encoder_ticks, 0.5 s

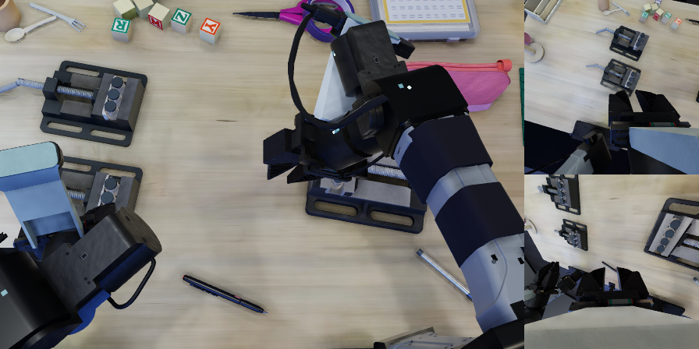R joints 16 86 75 -69 -27 19, 260 -81 170, 3 48 -88, 0 -88 -48, 31. L joints -52 50 48 -69 -38 -59, 196 185 174, 64 20 -74, 25 -97 -4, 31. Camera 8 -2 859, 33 -7 -94, -1 -100 7
2229,3030,2903,1265,1743,2268,31,1462,2619,2592,1263,1614,1378,31

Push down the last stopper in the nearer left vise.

done
